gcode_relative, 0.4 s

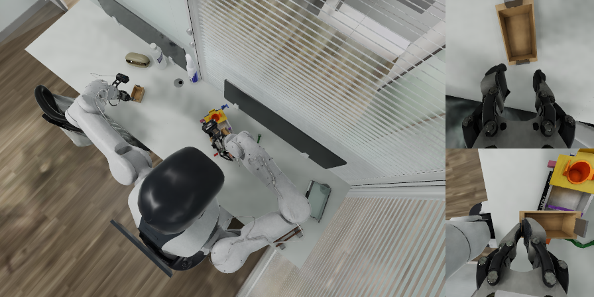R 323 104 289, -9 56 -82, 97 -12 -19, 3. L 230 750 96, 33 10 -94, 30 -95 0, 42. Camera 139 -96 1312, 17 13 -98, 63 -77 1

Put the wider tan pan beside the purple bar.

T1 G91 G1 X53.0 Y50.2 Z-19.9 A-3.0 B-8.6 C-12.8 S0.0
T2 G91 G1 X0.0 Y0.0 Z0.0 A0.0 B0.0 C0.0 S43.5
